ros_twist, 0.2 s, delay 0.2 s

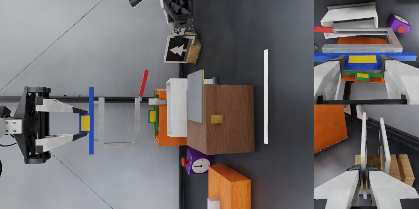R 263 -169 64, 73 65 -22, 66 -75 1, 4. L 167 52 305, 1 0 -100, 0 100 0, 40. Camera -297 11 227, 98 1 -17, -17 0 -98

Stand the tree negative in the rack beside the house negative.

right_twist: {linear: {x: -0.002, y: 0.001, z: -0.023}, angular: {x: 0.00, y: 0.00, z: 0.00}}
right_gripper: {position: 0.000}
left_twist: {linear: {x: 0.000, y: 0.000, z: 0.000}, angular: {x: 0.00, y: 0.00, z: 0.00}}
left_gripper: {position: 0.000}
